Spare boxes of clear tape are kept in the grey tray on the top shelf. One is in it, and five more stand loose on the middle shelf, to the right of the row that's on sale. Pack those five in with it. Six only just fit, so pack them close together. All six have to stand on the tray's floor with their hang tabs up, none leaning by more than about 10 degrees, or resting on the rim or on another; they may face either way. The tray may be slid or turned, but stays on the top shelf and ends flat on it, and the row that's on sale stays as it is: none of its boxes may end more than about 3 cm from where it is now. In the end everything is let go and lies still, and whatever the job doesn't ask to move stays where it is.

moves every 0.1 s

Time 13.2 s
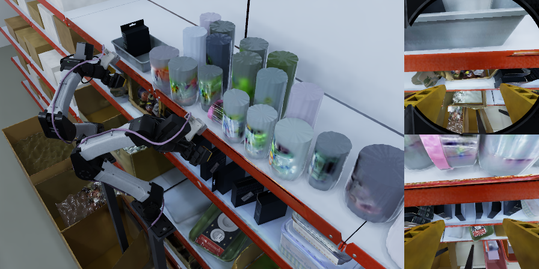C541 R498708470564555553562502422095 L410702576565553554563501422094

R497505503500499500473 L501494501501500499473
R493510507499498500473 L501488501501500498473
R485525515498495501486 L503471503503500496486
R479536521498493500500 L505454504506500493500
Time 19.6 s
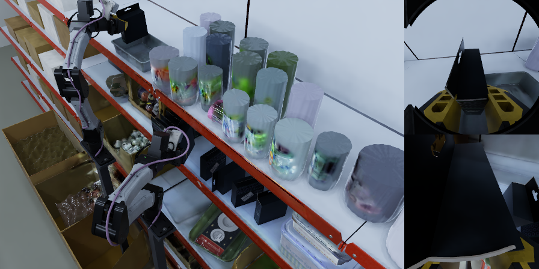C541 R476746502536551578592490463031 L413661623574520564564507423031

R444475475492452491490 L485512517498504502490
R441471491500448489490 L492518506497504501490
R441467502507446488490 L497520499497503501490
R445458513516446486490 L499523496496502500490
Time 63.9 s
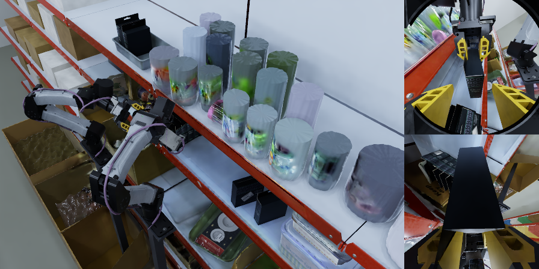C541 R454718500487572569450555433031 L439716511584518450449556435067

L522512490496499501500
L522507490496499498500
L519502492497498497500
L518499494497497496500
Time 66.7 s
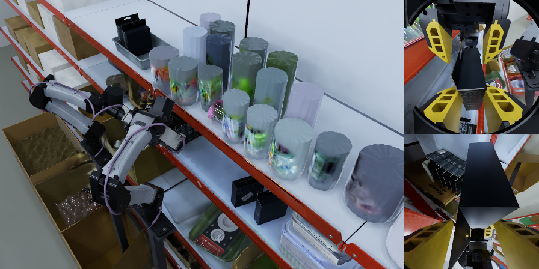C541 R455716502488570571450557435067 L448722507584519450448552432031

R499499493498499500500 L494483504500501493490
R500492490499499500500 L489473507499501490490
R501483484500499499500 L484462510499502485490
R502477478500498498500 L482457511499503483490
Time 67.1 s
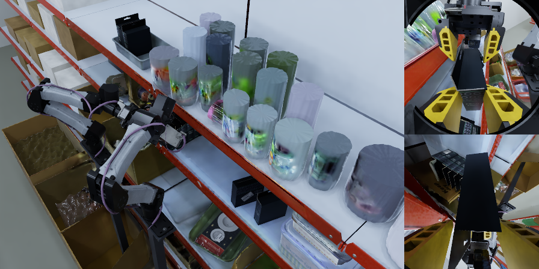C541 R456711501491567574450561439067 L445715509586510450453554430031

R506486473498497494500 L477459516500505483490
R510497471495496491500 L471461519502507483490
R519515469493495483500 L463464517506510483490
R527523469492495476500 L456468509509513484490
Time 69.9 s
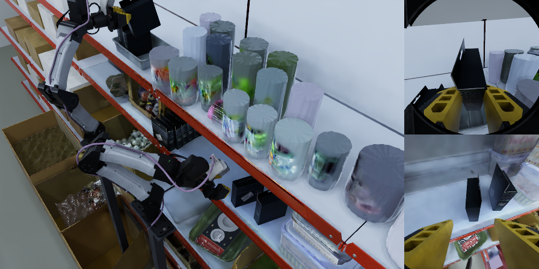C541 R520744458579550534539501408067 L428638587585505553553503415031

R495512498499501504500 L495540544483484513490
R495512498499500504500 L493531527488488511490
R495512498499500504500 L492516509495493507490
R495512498499500504500 L493504501500496505490
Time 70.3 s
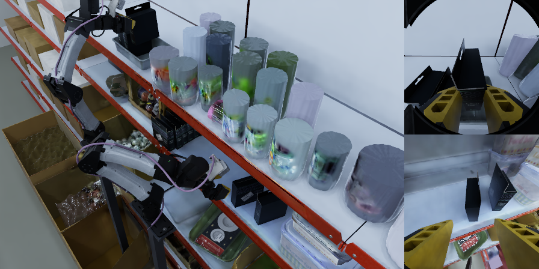C541 R520744457579550534539501408067 L427650598576523561563495423031

R495512499499500504500 L494496497503499503490
R495512499499500504500 L496493496504500502490
R495512500499500504500 L497493497504501501490
R495511500500500504500 L498494497504501501490
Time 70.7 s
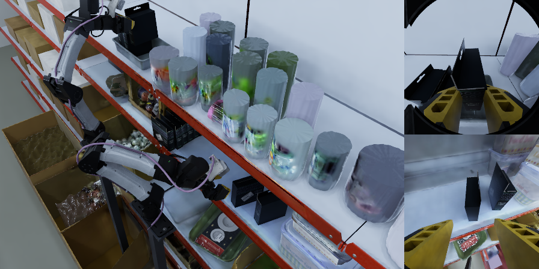C541 R520744457579551534539500408067 L427650598575524562564496423031

R496511499500500504500 L498494497504501501490
R496510499500500504500 L499494497504501501490
R496510500500500504500 L498494497504501501490
R496509500500500503500 L498494497504501501490
R496509501500500503500 L498494497504501501490
R496509501500500503500 L498494497504501501490
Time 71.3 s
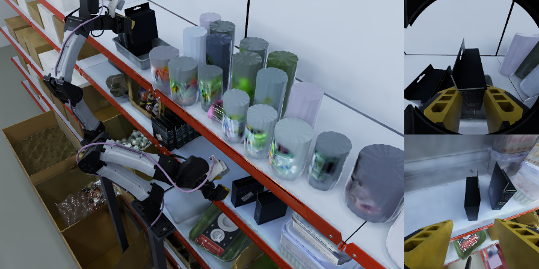C541 R520745457579551534539500408067 L427650598575524562564496423031

R496509500500500504500 L498494497504501501490
R496509500500500503500 L498494497504501501490
R496508500500500503500 L498494497504501501490
R496508501500500503500 L498494497504501501490
R496509501500500503500 L499494497504501501490
R496509500500500503500 L499494497503501501490
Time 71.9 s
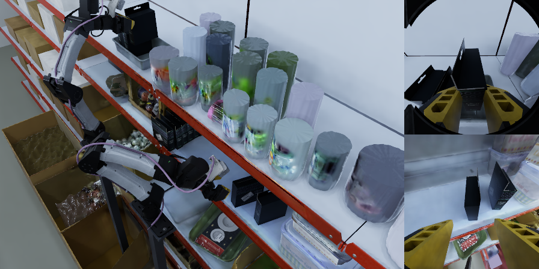C541 R520745457579551534539500408067 L427649597575523562564498423031

R496508500500500503500 L499495497
R496508500500500503500 L499497498
R496508500500500503500
R496508501500500503500
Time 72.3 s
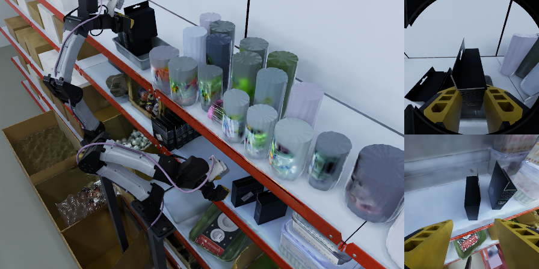C541 R520745457579551534539500408067 L426648597575522562564499423031

R496508500500500503500
R496508500500500503500
R496508500500500503500
R496508501500500503500
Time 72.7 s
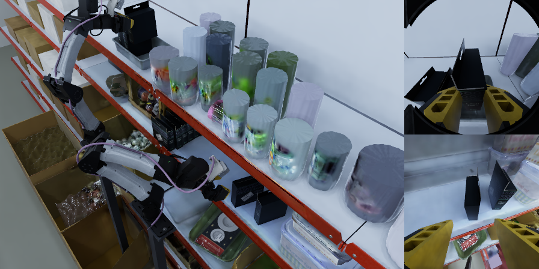C541 R520745457579551534539501408067 L426648597575523562564499423031

R496508500500500503500
R497507500500500503500
R497507500
R497507500
R501512502499500503500 L500503502502500498490
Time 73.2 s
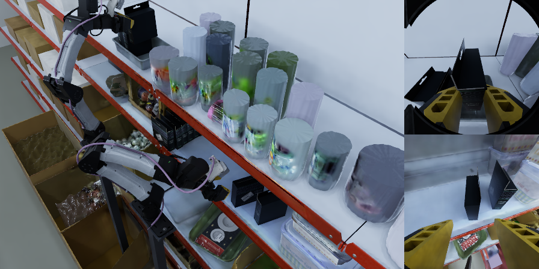C541 R520745457579551534539501408067 L426648597576523561563499422031

R506517503499500504500 L499506505504500497490
R514526506499501504500 L498511507507500495490
R521533508499502505500 L497509507510500493490
R525534509499503503500 L498507505513500492490
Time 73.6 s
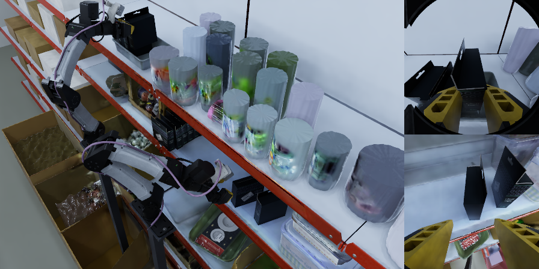C541 R523755460574557534540503409067 L425656599575521562564499423031

R528528508499504500500 L498504502515501492490
R530519507499504496500 L499508499515501492490
R532512507499504494500 L499512497514500493490
R528507506500503494500 L500516497512500494490
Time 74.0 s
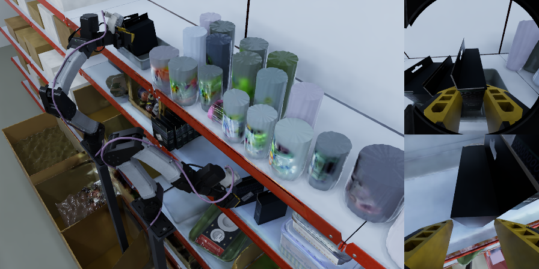C541 R531765463573560533539503408067 L424665599576513564564503423031

R523504505500503495500 L500517498510500495490
R516498503500503495500 L497511505508500496490
R511495502500502496500 L493506510506500496490
R508494500500502497460 L490502513506500497490
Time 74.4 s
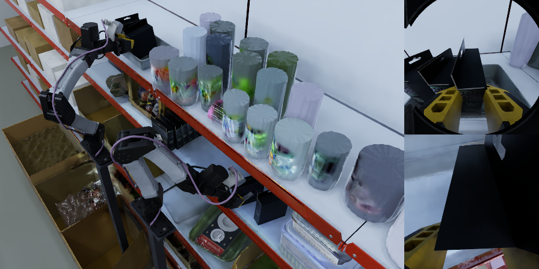C541 R534766464575558532539501408058 L422671600576509565564505424031

R506496500500502498460 L491504511505501497490
R504498500500501499460 L496507507503501498490
R504498500500501500468 L498510505
R504498500500501500471 L498508504
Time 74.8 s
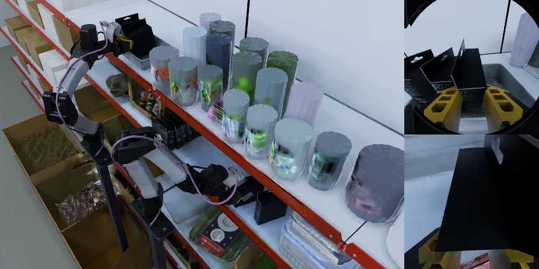C541 R535766463576557532538501408030 L421673602578506563562506422031

R504498500500501500471 L498505504
R508482501501501494471 L497504504501498499514
R512466502502501489490 L497504504500498499514
R507453500503500486490 L497504504500498499513
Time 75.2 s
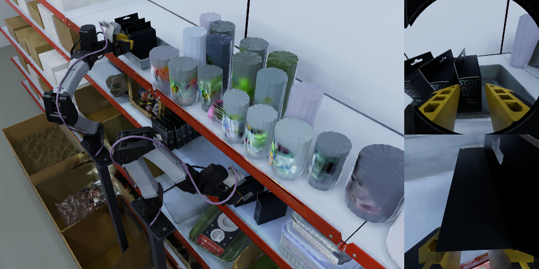C541 R535764463577556532538500408030 L421672602578503563562508422044

R501442500504499483490 L498507504498498499500
R478452501503493486490 L493509499497498500500
R455470503501487492490 L488510495496498500500
R436489511497479500490 L482508486496499501500
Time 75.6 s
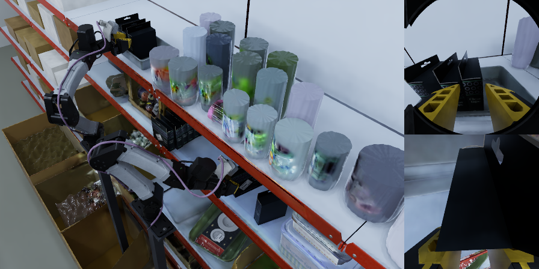C541 R529748462584541536542495409030 L418670601576501564564510424044

R427504521494472506490 L481508478495501502500
R424507537493463509490 L490512466495507505523
R421507547493458510490 L499513457496512507523
R419500555493453510490 L514520445498519511512
